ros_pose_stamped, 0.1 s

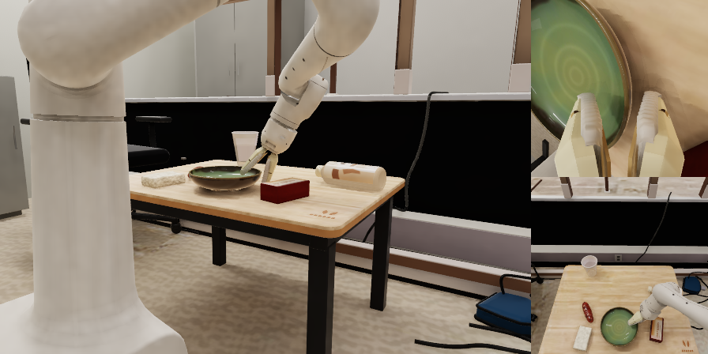R 427 -98 37, -16 47 -87, 30 -81 -50, 50. Camera -415 -649 225, 84 51 -18, 52 -85 0
pose: {position: {x: 0.4270, y: -0.0979, z: 0.0371}, orientation: {x: -0.951, y: -0.166, z: 0.042, w: 0.256}}
gripper: {position: 0.0499}

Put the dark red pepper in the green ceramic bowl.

pose: {position: {x: 0.4264, y: -0.0996, z: 0.0372}, orientation: {x: -0.951, y: -0.168, z: 0.044, w: 0.256}}
gripper: {position: 0.0502}
